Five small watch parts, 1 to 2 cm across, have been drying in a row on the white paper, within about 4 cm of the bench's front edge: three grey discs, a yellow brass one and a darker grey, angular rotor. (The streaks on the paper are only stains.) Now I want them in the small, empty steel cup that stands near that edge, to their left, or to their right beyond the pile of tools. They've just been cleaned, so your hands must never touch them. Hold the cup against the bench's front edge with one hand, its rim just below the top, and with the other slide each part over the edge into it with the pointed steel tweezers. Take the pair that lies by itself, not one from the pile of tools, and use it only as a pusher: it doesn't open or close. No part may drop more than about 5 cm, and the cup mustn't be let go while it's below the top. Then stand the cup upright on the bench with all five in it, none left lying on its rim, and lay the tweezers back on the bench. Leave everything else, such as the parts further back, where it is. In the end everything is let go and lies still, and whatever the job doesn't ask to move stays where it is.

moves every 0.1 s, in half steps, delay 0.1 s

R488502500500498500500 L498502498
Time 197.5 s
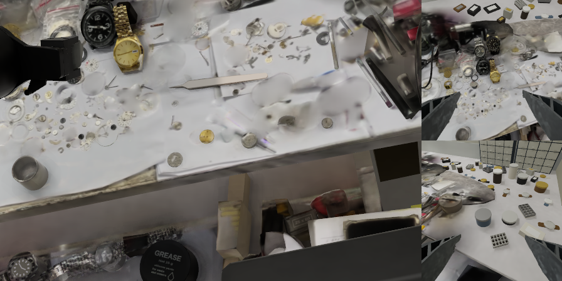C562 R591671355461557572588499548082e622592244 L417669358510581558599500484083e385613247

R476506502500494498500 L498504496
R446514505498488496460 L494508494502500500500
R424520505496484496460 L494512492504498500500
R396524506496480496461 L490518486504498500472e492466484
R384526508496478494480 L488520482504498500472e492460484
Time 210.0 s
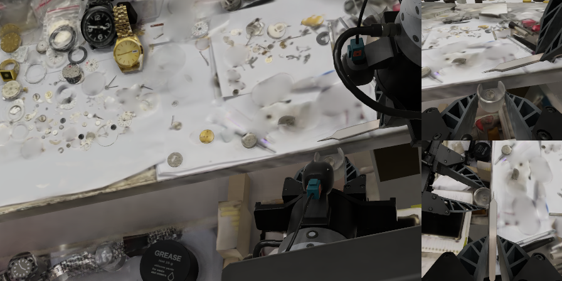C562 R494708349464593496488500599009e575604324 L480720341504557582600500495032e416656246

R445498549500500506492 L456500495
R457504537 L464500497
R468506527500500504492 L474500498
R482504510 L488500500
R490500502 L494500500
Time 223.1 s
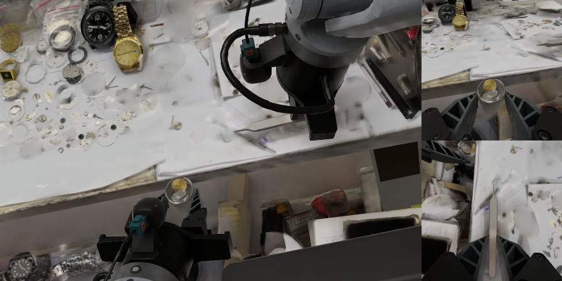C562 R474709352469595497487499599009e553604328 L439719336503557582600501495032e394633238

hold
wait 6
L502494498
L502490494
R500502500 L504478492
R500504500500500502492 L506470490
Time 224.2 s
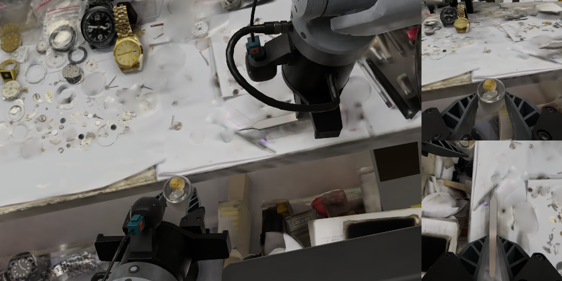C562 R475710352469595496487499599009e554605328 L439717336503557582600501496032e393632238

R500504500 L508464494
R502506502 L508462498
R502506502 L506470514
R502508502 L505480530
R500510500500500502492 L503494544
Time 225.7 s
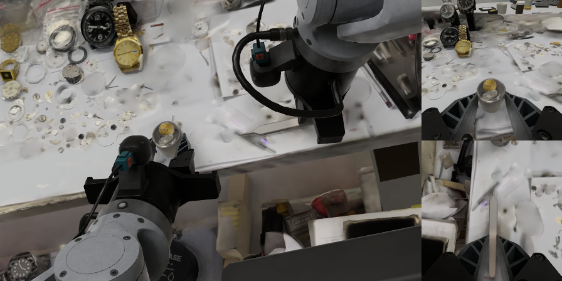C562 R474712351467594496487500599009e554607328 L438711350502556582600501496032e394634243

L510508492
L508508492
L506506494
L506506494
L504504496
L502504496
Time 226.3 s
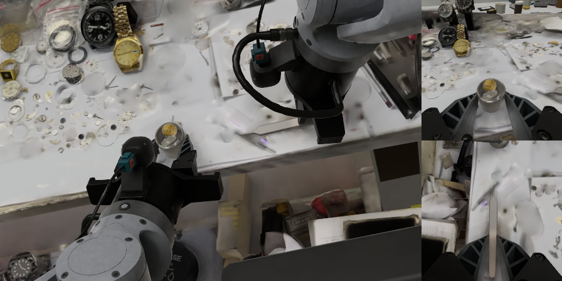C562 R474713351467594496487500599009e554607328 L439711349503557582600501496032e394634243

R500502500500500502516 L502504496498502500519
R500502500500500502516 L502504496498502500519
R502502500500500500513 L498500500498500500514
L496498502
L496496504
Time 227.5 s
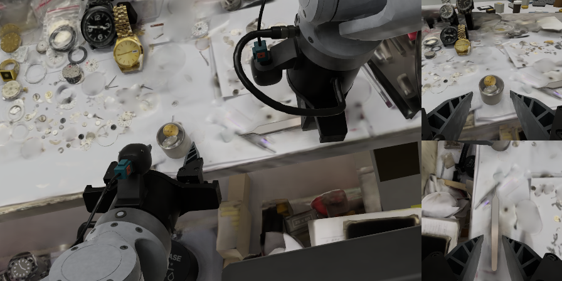C562 R475708351467594496486499599023e556604328 L439707344504558582600500495049e392629241

R496436504 L499462454
R496450504 L499472464
R494464502 L500482476
R496480500 L500492488
R496488500 L502496496
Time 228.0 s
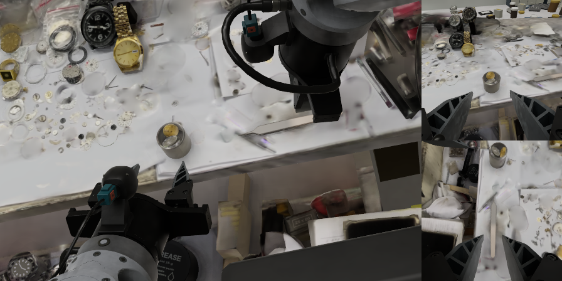C562 R475699351467594496486499599023e558598328 L438701337504558581600501495049e388621238

R496492500
R496492500
R496492500
R498496500
hold
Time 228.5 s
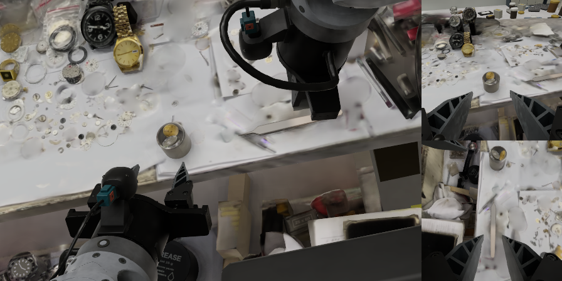C562 R475698351466594496487499599023e558598328 L439701337504558581600500495049e388621238

hold
hold
hold
hold
hold
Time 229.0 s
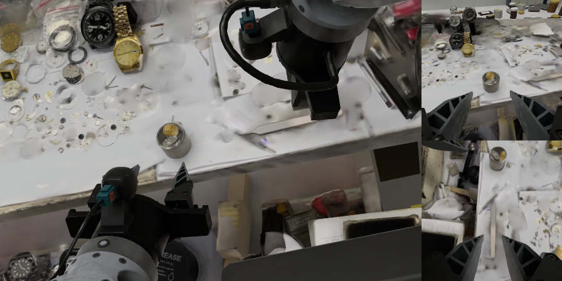C562 R475698351466594496487499599023e558598328 L439701336504558581600500495049e388621238

hold
hold
hold
hold
hold
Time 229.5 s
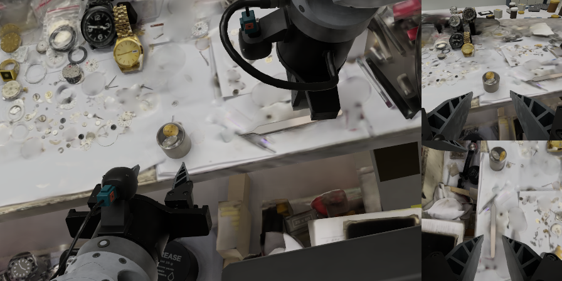C562 R475698351466594496487499599023e559598328 L439701336504558581600500495049e388621238

hold
hold
hold
hold
hold
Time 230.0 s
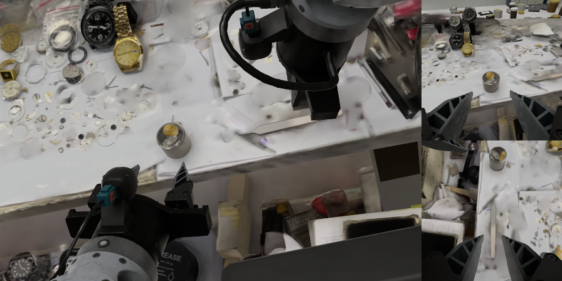C562 R475698351466594496487499599023e559598328 L439701336504558581600500495049e388621238

done
